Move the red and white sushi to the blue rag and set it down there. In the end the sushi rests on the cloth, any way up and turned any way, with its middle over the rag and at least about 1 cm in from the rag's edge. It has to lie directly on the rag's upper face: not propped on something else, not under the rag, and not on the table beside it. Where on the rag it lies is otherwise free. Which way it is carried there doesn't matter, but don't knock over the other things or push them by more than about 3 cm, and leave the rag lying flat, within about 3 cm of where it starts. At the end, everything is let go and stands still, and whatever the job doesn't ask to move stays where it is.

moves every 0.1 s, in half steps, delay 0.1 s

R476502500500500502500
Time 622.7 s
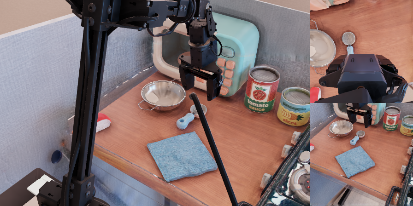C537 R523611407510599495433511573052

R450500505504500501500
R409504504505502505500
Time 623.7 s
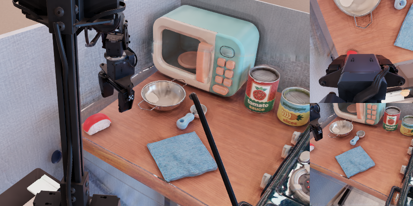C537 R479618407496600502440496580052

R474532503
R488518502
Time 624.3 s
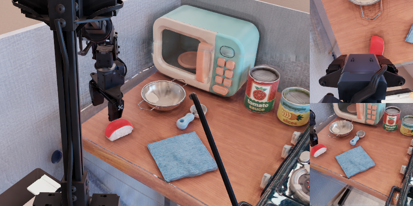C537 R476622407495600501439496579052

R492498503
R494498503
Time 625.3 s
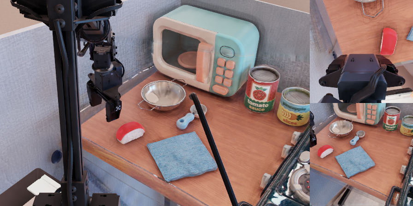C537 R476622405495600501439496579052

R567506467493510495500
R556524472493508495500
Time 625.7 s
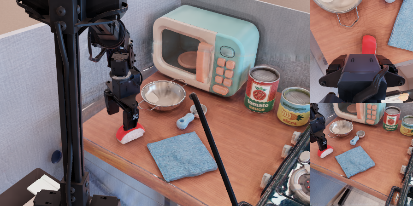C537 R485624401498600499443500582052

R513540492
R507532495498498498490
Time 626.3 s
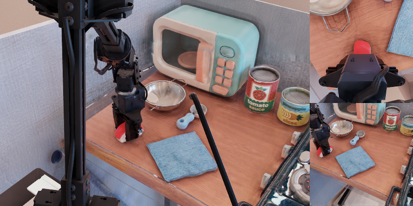C537 R487631400498600498444501583027

R504502497498500500474
R504502497498500500474
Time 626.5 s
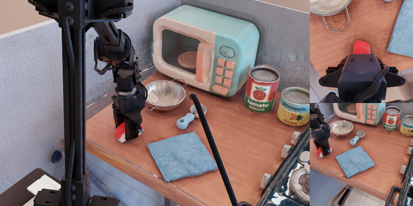C537 R487631400498600498444501583027

R504502499500500500474
R504488499
R504474497
R508456497
R509440496
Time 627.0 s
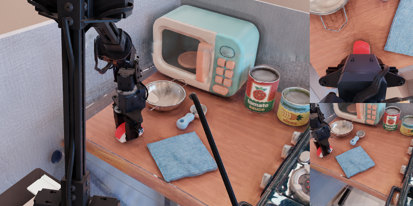C537 R487630398498600495444503583027

R517444495
R525452493
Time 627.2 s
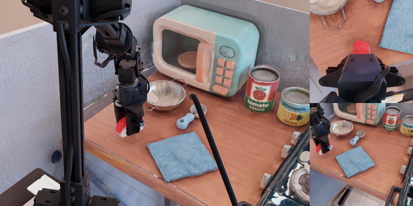C537 R488624397498600495444503583027

R517472495
R511484502
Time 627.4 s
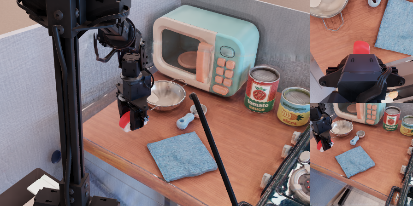C537 R490621396498600496444502583027

R503492504
R501494504
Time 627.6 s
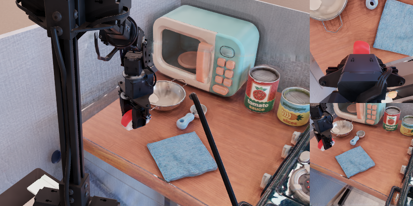C537 R491621397498600496444502583027

R500494502
R500494502
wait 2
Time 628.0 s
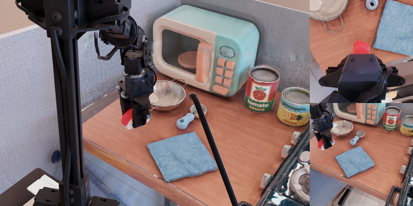C537 R491620397498600497444502583027

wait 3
R520500486
R542500474
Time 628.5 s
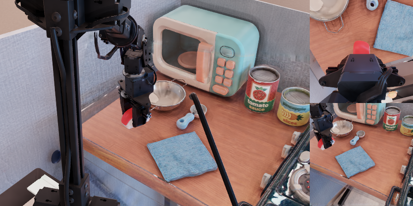C537 R491620397498600497443502582027

R572500458
R589506443
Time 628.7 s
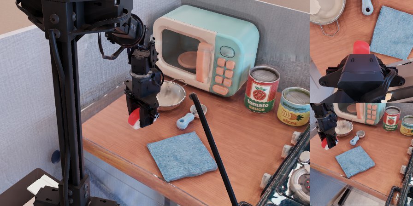C537 R496619395498600497442501581027

R584518448500508500490
R573530456500510500490
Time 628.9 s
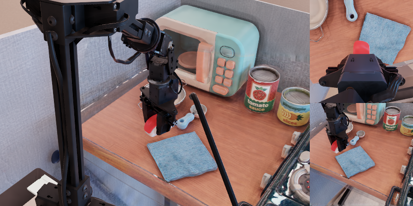C537 R506620389499600498442501581027

R545544469498506500490
R525552479498506500490
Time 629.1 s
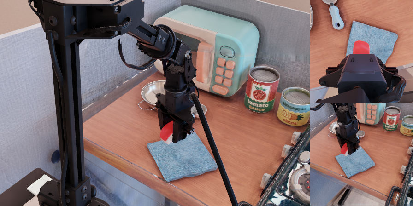C537 R511623386499600499443501582027

R506546487
R501536492
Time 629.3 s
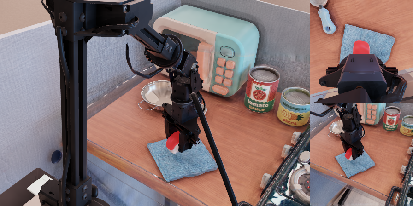C537 R512627385499600498444501583027

R499522494
R497512496
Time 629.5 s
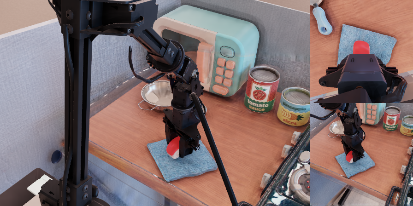C537 R512629385499600498444501583027

R497506496
R497506496
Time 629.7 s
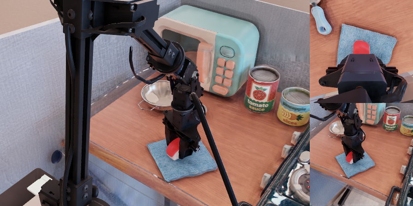C537 R512629385499600498444501583027

R497506496
R500506498
R497506496
R498504498
R500504498
R500504498
hold
R500502498500500500526
R500500498498500500526
R500492498498500500522
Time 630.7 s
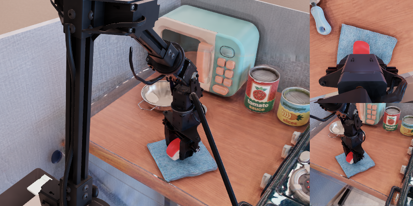C537 R512631384498600497444501583047

R503476504
R503456504
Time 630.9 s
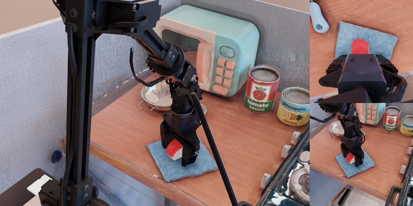C537 R511630384498600496444502583051

R503436504
R506424509
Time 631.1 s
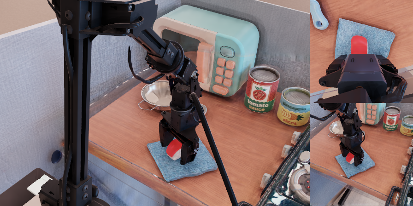C537 R511627383497600495444503583051

R504422509506500497500
R503436508
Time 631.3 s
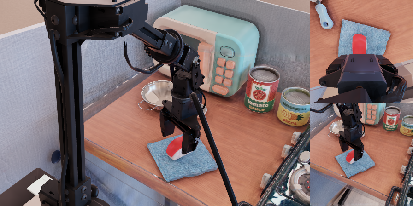C537 R511621383497600495444502583051

R503448508506500497500
R503468506
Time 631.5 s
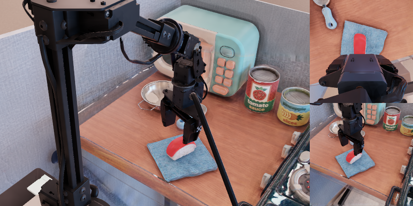C537 R511616384497600496444502583051

R503482504
R501488504
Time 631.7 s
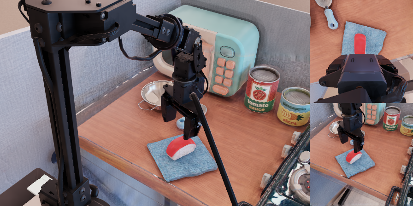C537 R512614384497600496444502583051

R500490502
R500490502
R500490502
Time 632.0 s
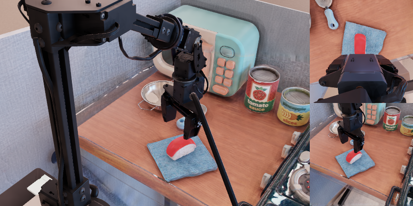C537 R512614384497600496444502583051

R500494502
R500494502
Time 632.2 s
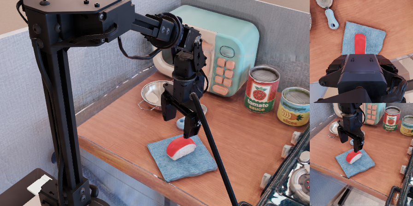C537 R512613384498600497444502583051

R500496502
hold
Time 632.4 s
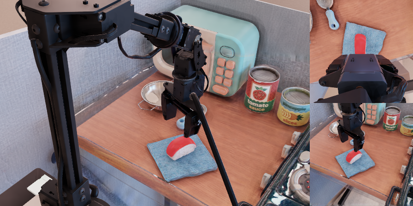C537 R512613384498600497444501583051

hold
hold
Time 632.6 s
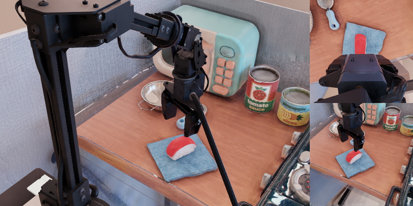C537 R512613384498600497444501583051

hold
hold
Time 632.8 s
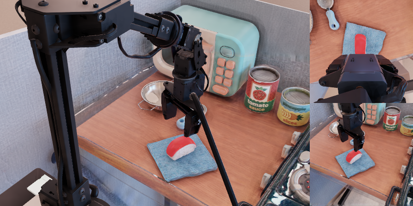C537 R512613384498600497444501583051

hold
hold
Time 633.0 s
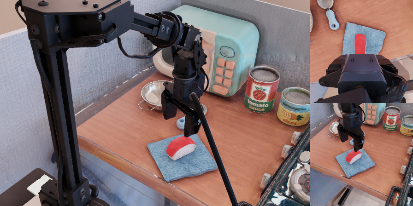C537 R512613384498600497444501583051

hold
hold
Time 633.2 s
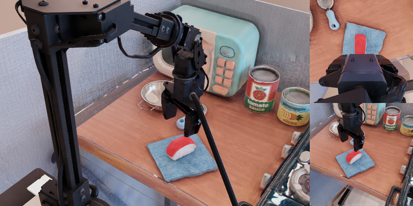C537 R512613384498600497444501583051

hold
hold
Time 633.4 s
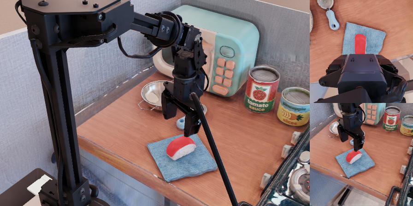C537 R512613384498600497444501583051

hold
hold
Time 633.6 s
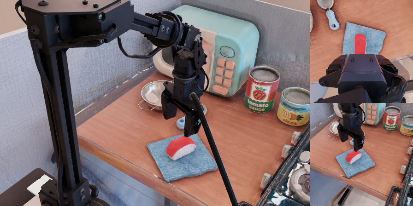C537 R512613384498600497444501583051

done
